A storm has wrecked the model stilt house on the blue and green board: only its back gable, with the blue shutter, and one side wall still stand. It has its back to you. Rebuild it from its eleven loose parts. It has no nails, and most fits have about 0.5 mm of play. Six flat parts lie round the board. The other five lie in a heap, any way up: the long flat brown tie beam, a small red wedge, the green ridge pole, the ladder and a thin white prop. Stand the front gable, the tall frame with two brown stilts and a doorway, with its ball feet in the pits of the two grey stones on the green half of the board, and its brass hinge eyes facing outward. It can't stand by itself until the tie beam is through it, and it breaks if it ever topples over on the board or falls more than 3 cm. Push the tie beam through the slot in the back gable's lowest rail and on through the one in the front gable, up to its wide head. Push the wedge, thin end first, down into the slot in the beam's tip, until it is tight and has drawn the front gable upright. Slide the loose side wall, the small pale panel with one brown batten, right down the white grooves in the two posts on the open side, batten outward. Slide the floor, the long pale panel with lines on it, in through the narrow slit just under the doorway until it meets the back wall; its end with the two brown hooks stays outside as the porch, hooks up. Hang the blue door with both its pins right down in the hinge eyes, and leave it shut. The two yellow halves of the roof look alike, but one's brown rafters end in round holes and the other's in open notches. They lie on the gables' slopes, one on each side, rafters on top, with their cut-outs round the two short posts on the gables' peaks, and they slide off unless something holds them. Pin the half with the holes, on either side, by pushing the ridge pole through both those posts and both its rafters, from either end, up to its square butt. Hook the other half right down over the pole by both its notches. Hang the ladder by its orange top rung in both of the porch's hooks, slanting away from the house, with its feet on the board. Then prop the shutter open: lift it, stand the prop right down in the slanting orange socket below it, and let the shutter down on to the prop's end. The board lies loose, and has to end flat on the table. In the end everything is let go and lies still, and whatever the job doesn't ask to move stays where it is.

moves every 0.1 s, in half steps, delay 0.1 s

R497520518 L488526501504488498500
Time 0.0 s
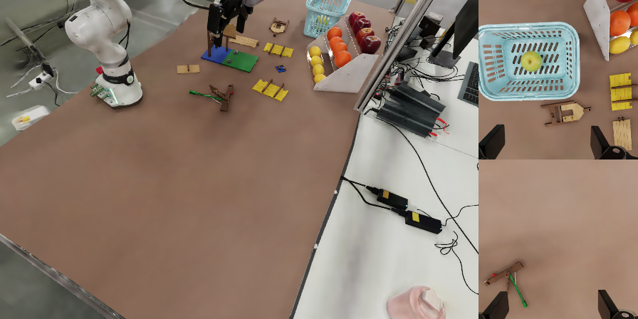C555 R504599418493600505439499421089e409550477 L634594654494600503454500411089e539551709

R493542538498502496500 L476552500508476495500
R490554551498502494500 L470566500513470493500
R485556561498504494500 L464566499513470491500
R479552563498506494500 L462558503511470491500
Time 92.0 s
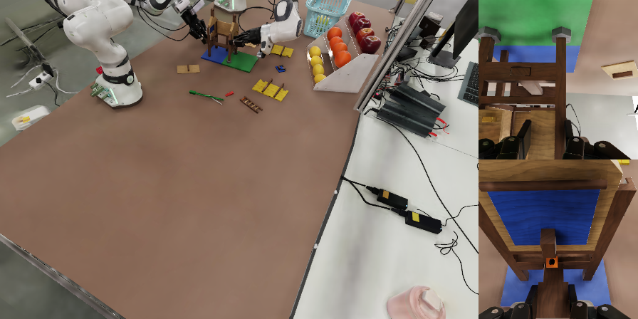C555 R473701591560576477464500407032e334617550 L506685569416542535462501407037e554610653

R506502496
R504502498
R504502498
R502502498
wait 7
R508502497
R515500493502500500490
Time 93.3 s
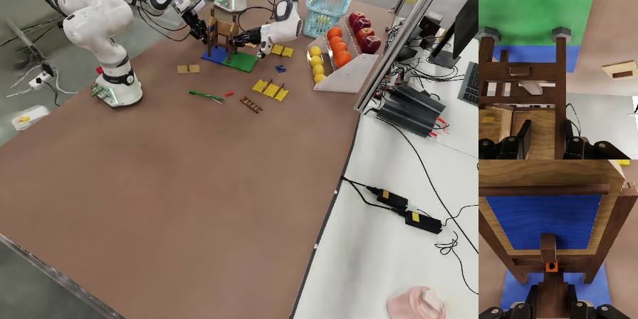C555 R474701591560576477464500407032e335617550 L506685569416542535462501407037e554610653

R517500493
R519502491
R519502493
R514502495
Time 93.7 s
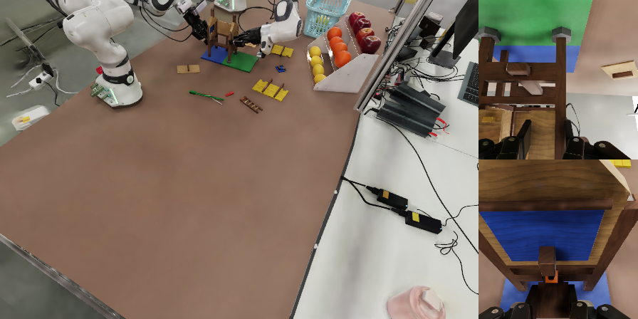C555 R477701589560577477464500407032e336617551 L506685569416542535462501407037e554610653

R508502499
R508502499
R510502497
R510502497
R510502497
R510502497
R510502497
R510502497
R510502497
R510502497
R510502497
R510502497
R510502497
R510502497
R510500497
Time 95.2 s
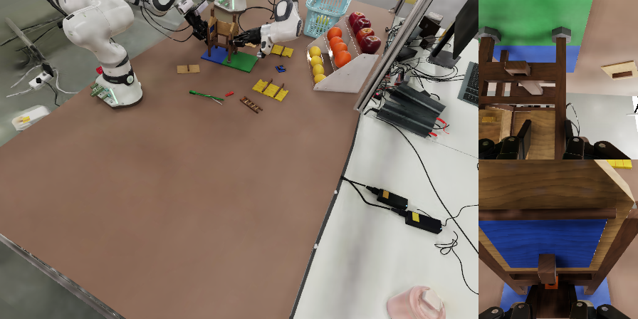C555 R478701589560577477464500407032e337617552 L506685569416542535462501407037e554610653

R510500497
R506500498 L500500500500500500516
R500500498 L500500500500500500516
R500500498500500500516 L506498498500500500516
R500500498500500500516 L513486491498498500507
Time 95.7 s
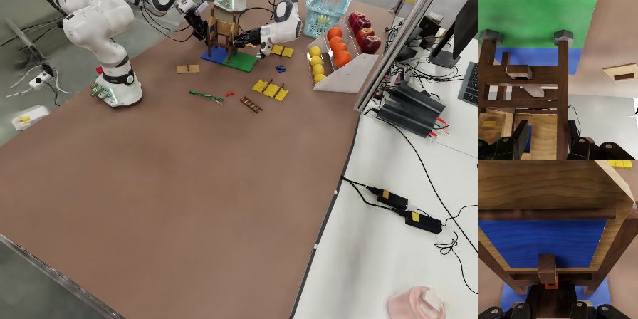C555 R478701589560577477464500407032e337617552 L506687570416542535462501408050e554610653

R496494500500500500516 L529470482
R489486511502500500507 L542458475
R478474520 L548452472
R472466522 L548452477
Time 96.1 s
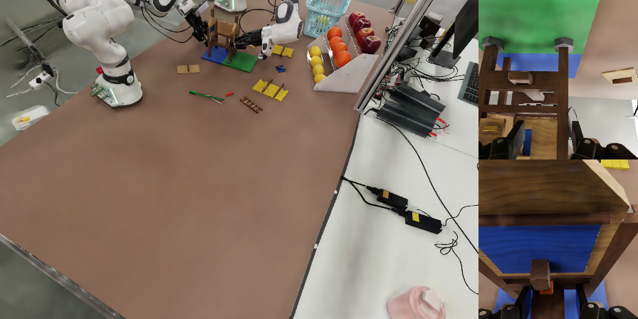C555 R478702587559577476463499407048e337617552 L509687568416543534463501407054e554612653

R466460524 L542456481
R464464521 L527462486
R463468517 L517468489
R461470515 L509470493
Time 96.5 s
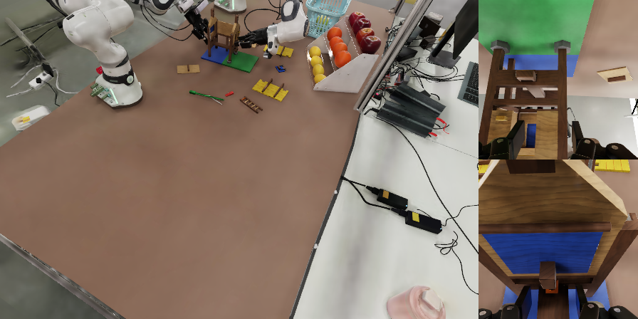C555 R478699589560577477464500407048e337616551 L514685566416543533463500407054e554614653

R461468515 L504470494
R461468515 L506470496
R461466515 L506468496
R463470515 L506472496
